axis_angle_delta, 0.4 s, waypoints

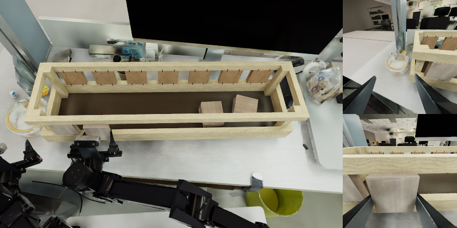R 310 222 140, 99 4 -13, 4 -100 0, 77. L 238 461 186, 92 31 -25, 32 -95 -1, 86. Camera 0 -2 892, 46 -2 -89, 1 -100 3

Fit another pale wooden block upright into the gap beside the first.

right position: 1.0 0.4 0.0; rotation: 0.14 -0.94 0.30 3.5; gripper: 3.5
left gripper: 8.7
